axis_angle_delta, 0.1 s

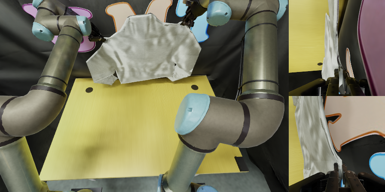R 770 -264 561, 57 23 -79, 82 -16 55, 9. L 773 189 471, 26 -65 -72, 97 17 19, 9. Camera 15 -21 901, 61 -3 -79, -4 -100 1

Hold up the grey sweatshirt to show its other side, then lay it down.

right position: 0.0 0.0 0.0; rotation: 0.94 0.00 0.34 0.1; gripper: 0.0
left gripper: 0.0
